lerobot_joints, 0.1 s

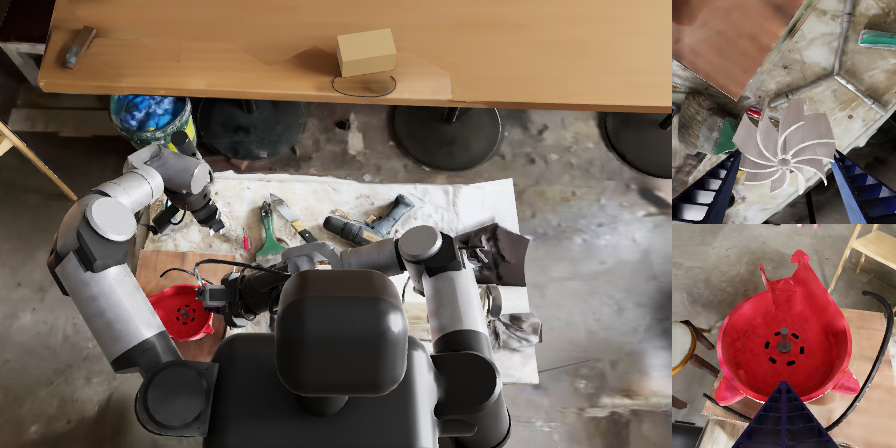R joints -76 -14 92 -88 -64 19 -91, 211 265 176, -12 81 -58, 99 15 1, 0. L joints 83 162 59 -74 124 47 -58, 439 275 166, -1 -3 -100, 81 59 -2, 77. Camera -27 -11 1427, 33 -1 -94, 0 -100 1
{"right_j1.pos": -76.1, "right_j2.pos": -14.3, "right_j3.pos": 91.9, "right_j4.pos": -88.4, "right_j5.pos": -64.0, "right_j6.pos": 19.1, "right_j7.pos": -91.3, "right_grip.pos": 0, "left_j1.pos": 82.6, "left_j2.pos": 161.6, "left_j3.pos": 59.3, "left_j4.pos": -74.3, "left_j5.pos": 123.6, "left_j6.pos": 46.8, "left_j7.pos": -58.0, "left_grip.pos": 74}

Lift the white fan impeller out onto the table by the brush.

{"right_j1.pos": -76.1, "right_j2.pos": -14.3, "right_j3.pos": 91.9, "right_j4.pos": -88.4, "right_j5.pos": -64.0, "right_j6.pos": 19.1, "right_j7.pos": -91.3, "right_grip.pos": 0, "left_j1.pos": 93.7, "left_j2.pos": 166.2, "left_j3.pos": 68.7, "left_j4.pos": -66.0, "left_j5.pos": 118.8, "left_j6.pos": 39.5, "left_j7.pos": -69.3, "left_grip.pos": 35}
